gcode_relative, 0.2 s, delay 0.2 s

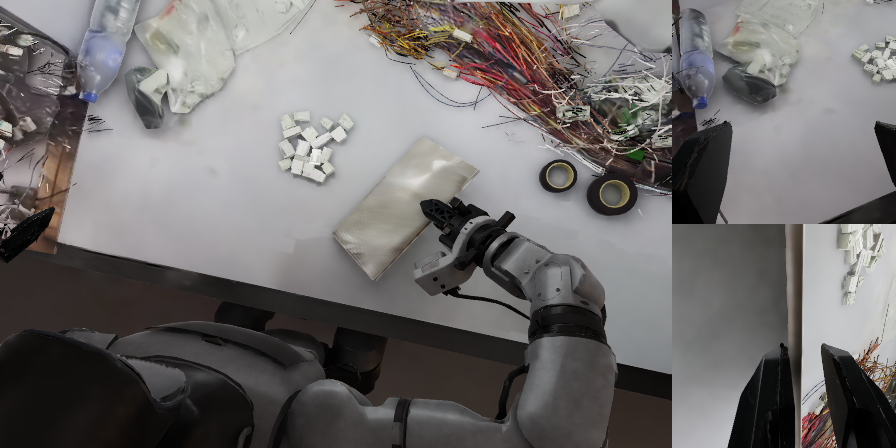R 242 -196 79, 33 63 -70, 40 58 71, 17. L 161 286 246, 77 -27 -58, -33 -94 0, 80. Camera 188 -175 713, 2 16 -99, 18 -97 -16

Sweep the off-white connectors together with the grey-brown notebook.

T1 G91 G1 X-7.3 Y-10.1 Z-20.3 A-0.1 B-0.1 C-0.1 S34.1
